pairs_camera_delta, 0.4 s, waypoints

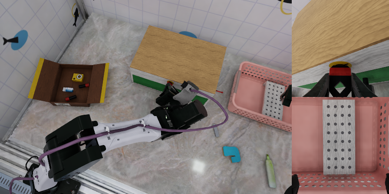R 507 14 626, 16 1 99, 94 31 -16, 90. L 91 -36 701, 0 -70 72, 74 48 46, 23. Camera 753, 0 -38 -92

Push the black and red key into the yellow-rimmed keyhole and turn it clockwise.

R: position x=+0 y=+0 z=+0 rotation rx=-0.1 ry=-0.2 rz=+0.0 grip=-1 | L: position x=+4 y=+1 z=+2 rotation rx=+7.8 ry=-18.6 rz=+7.9 grip=-11
